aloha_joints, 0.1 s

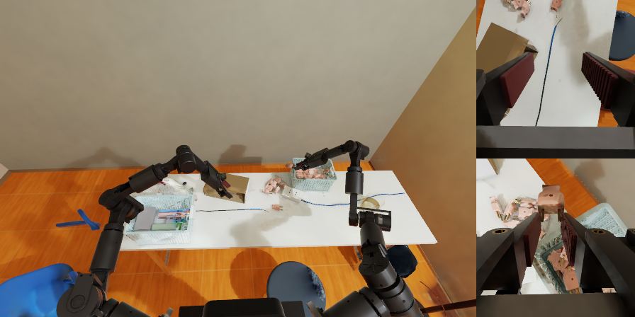R joints -52 55 122 -64 51 99 -57, 735 -378 201, 37 42 -83, 80 -60 5, 23. L joints -1 63 -33 -72 -93 80 11, 529 33 274, 6 -46 -88, -99 -17 2, 56. Camera -77 13 1198, 67 -3 -75, -4 -100 0
[-0.023, 1.106, -0.576, -1.255, -1.618, 1.391, 0.188, 0.66, -0.910, 0.966, 2.124, -1.115, 0.896, 1.723, -0.989, 0.27]

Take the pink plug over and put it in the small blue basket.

[-0.018, 1.107, -0.579, -1.245, -1.623, 1.389, 0.208, 0.68, -0.882, 0.861, 2.151, -1.012, 0.832, 1.693, -0.977, 0.21]
